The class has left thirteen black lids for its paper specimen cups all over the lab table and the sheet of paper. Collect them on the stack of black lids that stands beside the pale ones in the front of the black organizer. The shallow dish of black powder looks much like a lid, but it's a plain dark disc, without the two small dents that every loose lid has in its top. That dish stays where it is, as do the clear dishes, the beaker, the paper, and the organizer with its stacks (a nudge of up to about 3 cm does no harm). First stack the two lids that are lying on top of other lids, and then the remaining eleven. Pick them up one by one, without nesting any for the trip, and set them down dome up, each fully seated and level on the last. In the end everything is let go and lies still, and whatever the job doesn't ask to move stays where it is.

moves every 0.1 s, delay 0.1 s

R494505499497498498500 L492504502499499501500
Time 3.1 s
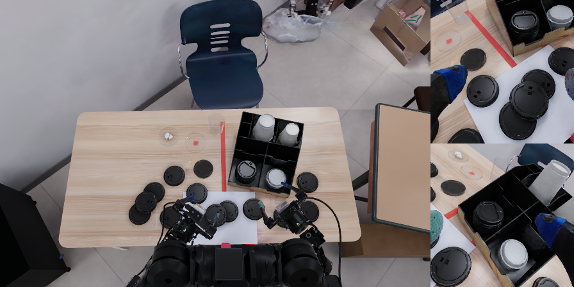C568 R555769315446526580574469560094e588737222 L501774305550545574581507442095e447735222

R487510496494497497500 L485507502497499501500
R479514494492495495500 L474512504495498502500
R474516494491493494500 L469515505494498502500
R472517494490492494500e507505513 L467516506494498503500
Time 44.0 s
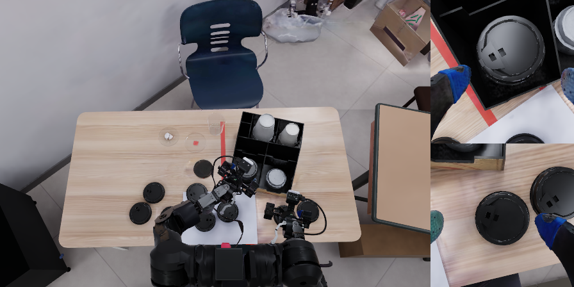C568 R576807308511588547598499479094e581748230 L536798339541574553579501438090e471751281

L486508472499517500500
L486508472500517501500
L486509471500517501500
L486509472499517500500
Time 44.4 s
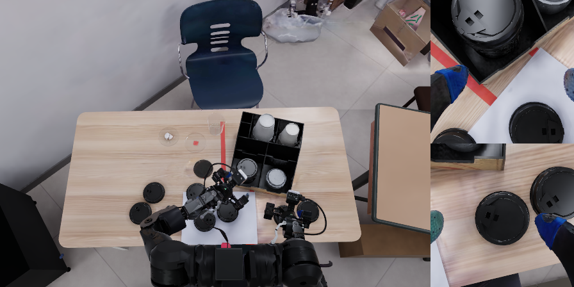C568 R576807308511588547598499479094e581748230 L531801328553574541561501421093e460749277

L487508477499515500500
L489506483500510501500e490500489
L492505486500508501500e494502489
L493504488500507500500
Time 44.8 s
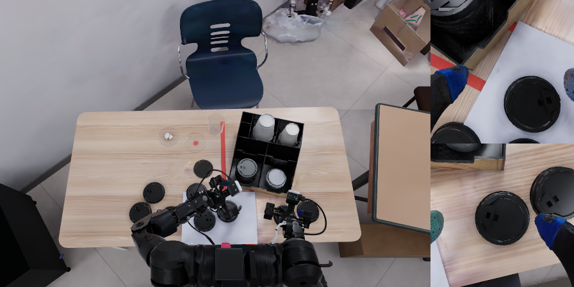C568 R576807308511588547598499479094e581748230 L528804319560575529543500410093e454748274

L491503493501506500500
L493503493500504500500
L495503493500503501500
L495503492500504501500
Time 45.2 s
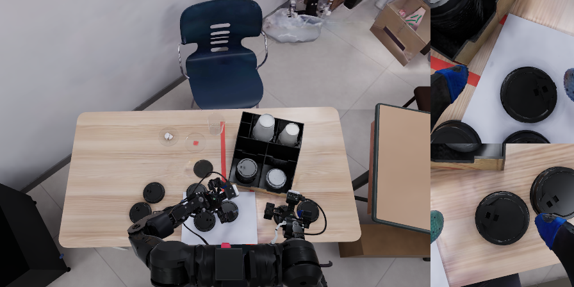C568 R576807308511588547598499479094e581748230 L526805316562574525537500407093e452747273

L495503492500505501500
L494503493500504501500
L495502495500503500500e499502493
L496502497e500503493
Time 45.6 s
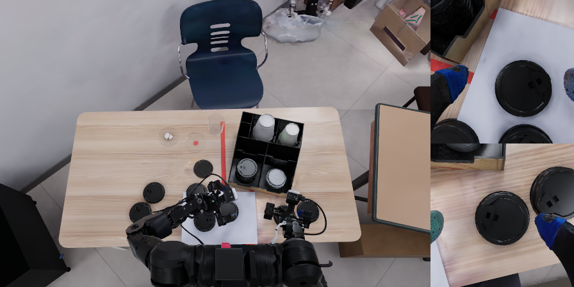C568 R576807308511588547598499479094e581748230 L525806313563575520530500405093e451747272

L498501500
hold
L498500501
L498500501
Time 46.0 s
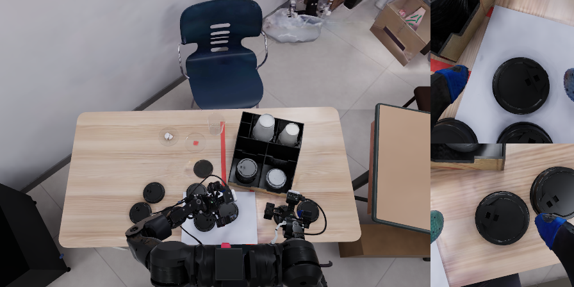C568 R576807308511588547598499479094e581748230 L524806312564575519529500404093e451747271

hold
hold
L498507495500497501500
L498514491500495501500
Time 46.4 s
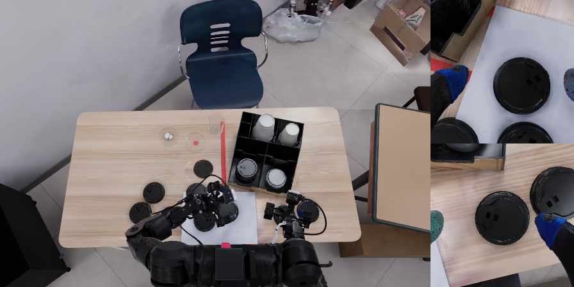C568 R576807308511588547598499479094e581748230 L524807312563575520530500405093e451747270

L499520487499494500500
L498523489500493499500
L499522491499496500500
L500519494
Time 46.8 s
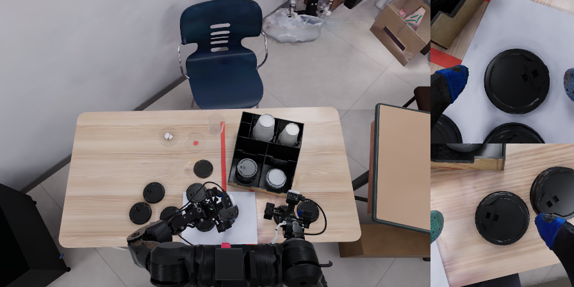C568 R576807308511588547598499479094e581748230 L523812310562574526538501407093e452749266

L501515498
L501514499e509506496
L501511499e507506495
L501507499
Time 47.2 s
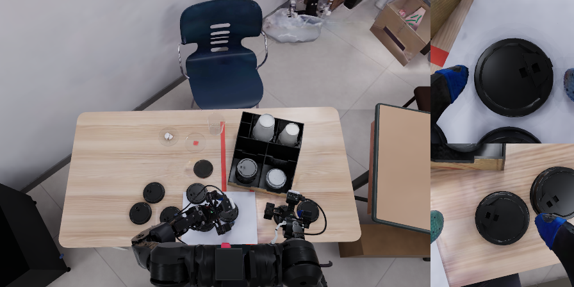C568 R576807308511588547598499479094e581748230 L523820308561575525538501407093e455751265

L500504500500499500468
L501502500500499500468
L502500500500499499481
L501500500500500499488
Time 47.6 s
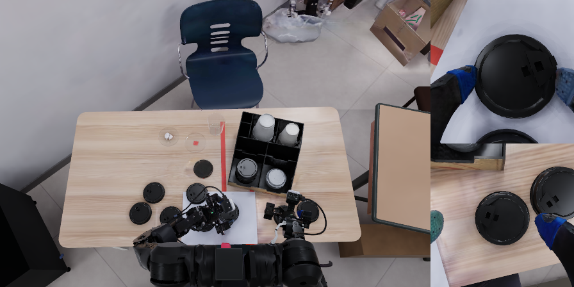C568 R576807308511588547598499479094e581748230 L523821307561575525538500408075e456752265

L502487503500499500488
L502474506500497500488
L503478506
L500492503
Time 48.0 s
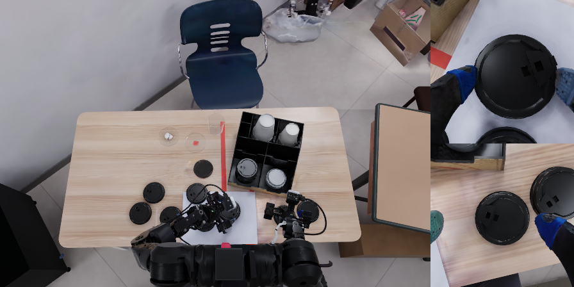C568 R576807308511588547598499479094e581748230 L524815309561574527540500408075e455752264

hold
L498501500
hold
hold
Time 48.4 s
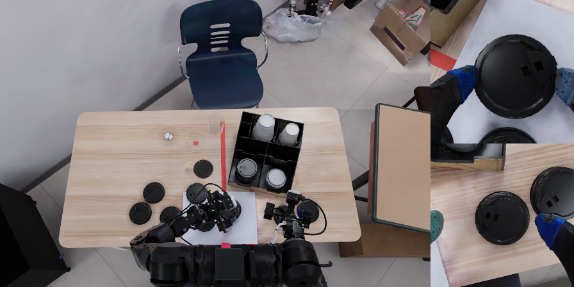C568 R576807308511588547598499479094e581748230 L524814309561574527540500408075e454751264

L502491507500496500490
L504481514500492500490
L509473522501490499490
L512473525501490499490
L515474528502490498490
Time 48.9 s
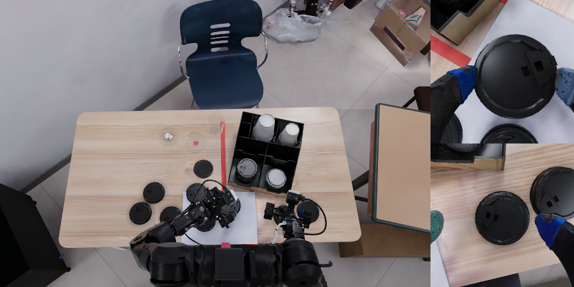C568 R576807308511588547598499479094e581748230 L524809314556577533551499414075e455752265

L515474529502489498490
L513477529501489499490
L514477529501490499490
L513478530501490499490
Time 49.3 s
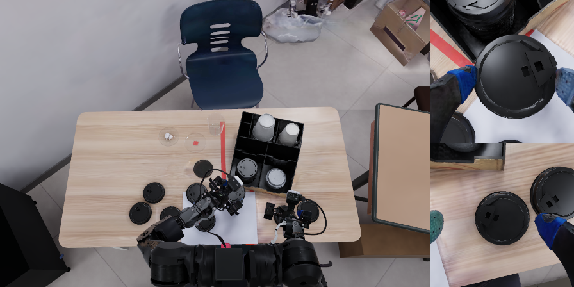C568 R576807308511588547598499479094e581748230 L528801325550576542564500423075e460753269

L512479530501489499490
L510486525501491499490
L509491517501495499490
L505496512500496500490
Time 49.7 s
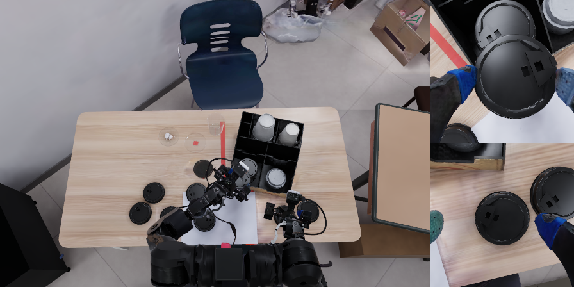C568 R576807308511588547598499479094e581748230 L532794335545575549574499432075e467753274

L504495511501497500490
L504495509501497500490
L503496506
L503499505501498499490
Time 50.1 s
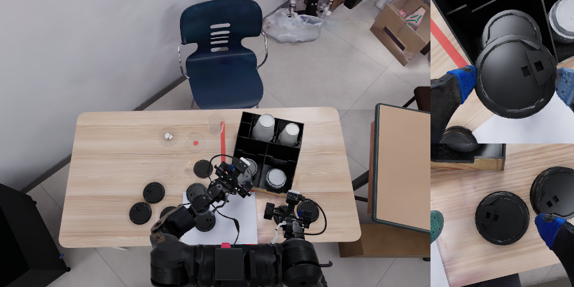C568 R576807308511588547598499479094e581748230 L533793338543575550577500436075e470753276

L503503505
L503505505501497500490
L503503504
L504500501
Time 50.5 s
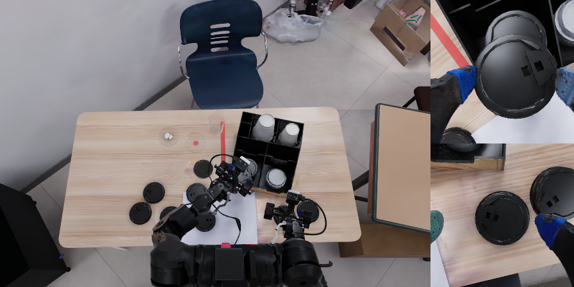C568 R576807308511588547598499479094e581748230 L533795340540575552579500439075e471753277

L503499501
L503498501
L503498501
L503498501
L502498500
L501499500
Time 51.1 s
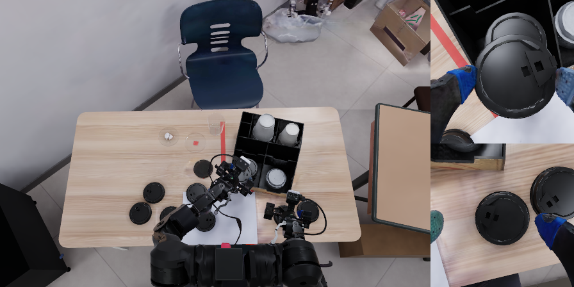C568 R576807308511588547598499479094e581748230 L534795340540575552579500439075e472754277

hold
L506500507
L513500513
L516500519
L516503520
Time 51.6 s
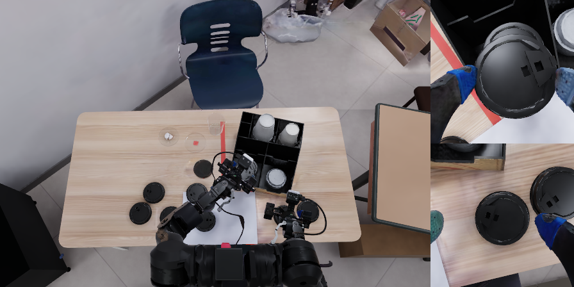C568 R576807308511588547598499479094e581748230 L537795344540575553579500439075e476753279

L511507515
L506511509
L501513503e503495507
L499512501e499496506
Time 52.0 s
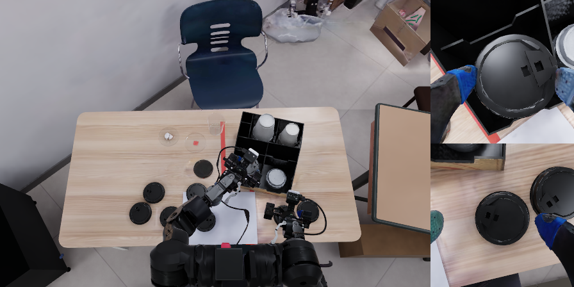C568 R576807308511588547598499479094e581748230 L542797349541574553579500439075e482751283

L497510501
L496510500
L499507499
L499505499
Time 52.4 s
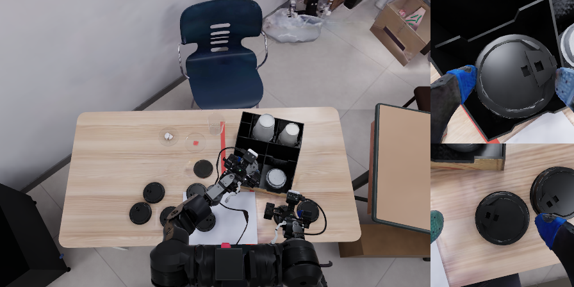C568 R576807308511588547598499479094e581748230 L541801350540574554580501440075e482750284

L501502499499501500514
L501501499499501500514
L494492496499500500509
L488482493e476497502
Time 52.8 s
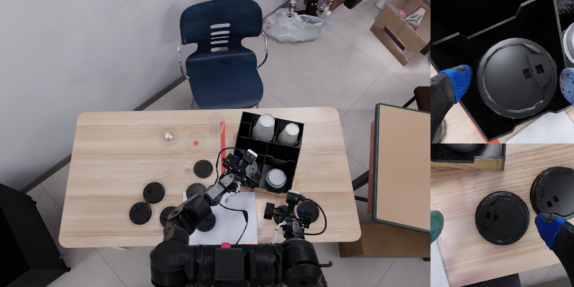C568 R576807308511588547598499479094e581748230 L541801349540575553579500439086e481750284

L479486492501501499500e468498499
L473495490502502500500
L470502487501502500507
L470507484500503499507
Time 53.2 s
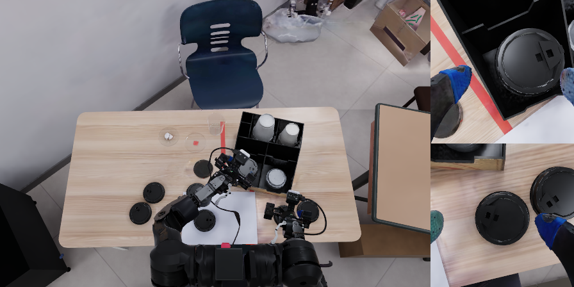C568 R576807308511588547598499479094e581748230 L532796347541573554579501439088e470750283

L469507485500503499500
L469507486501502499500
L470507487501502498500
L469508486500503498500
